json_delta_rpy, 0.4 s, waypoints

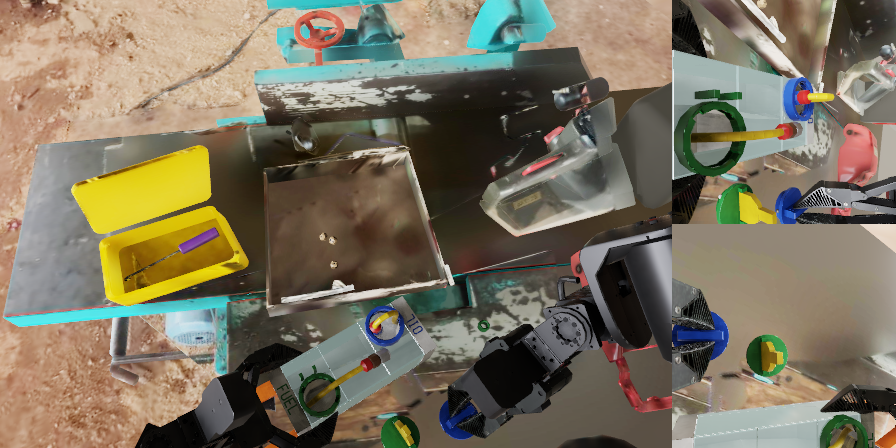R 179 -155 59, -5 42 -91, 100 5 -4, 11. L 307 -24 32, 3 -87 -50, -100 -3 0, 86. Camera 173 34 757, 42 -23 -88, -48 -88 0

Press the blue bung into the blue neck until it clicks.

{"right": {"position": {"x": 64.2, "y": -10.9, "z": 96.6}, "rotation": {"roll": 0.4, "pitch": -2.1, "yaw": -0.3}, "grip": 0.00}, "left": {"rotation": {"roll": 0.0, "pitch": -0.1, "yaw": 0.0}, "grip": 0.48}}
